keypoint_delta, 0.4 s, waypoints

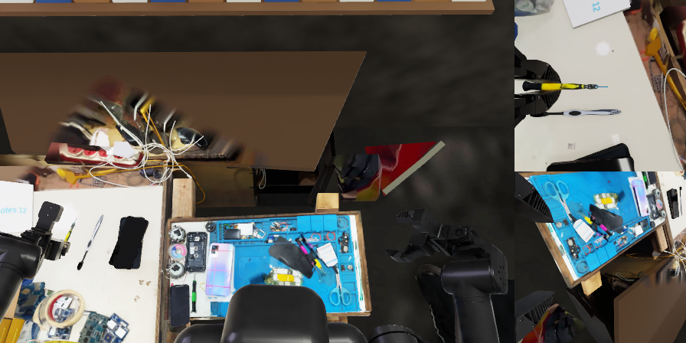R 387 1133 303, -58 77 27, 42 0 91, 94. L -586 1213 290, -8 96 28, 95 15 -25, 9. Camera 1289, 1 91 41, 100 -1 0

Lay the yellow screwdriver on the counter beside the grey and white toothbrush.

R500500500502500504498500496 L499504502490498502508500497
